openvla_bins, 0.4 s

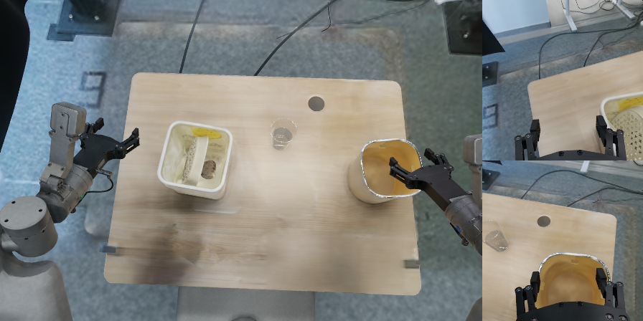R 350 -1 680, -20 -59 78, 97 -24 7, 70. L -255 -63 683, 22 -65 73, 96 28 -5, 70. Camera 890, 0 -27 -96

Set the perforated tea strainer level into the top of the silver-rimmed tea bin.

128 128 128 128 128 128 255 166 111 128 135 128 124 255
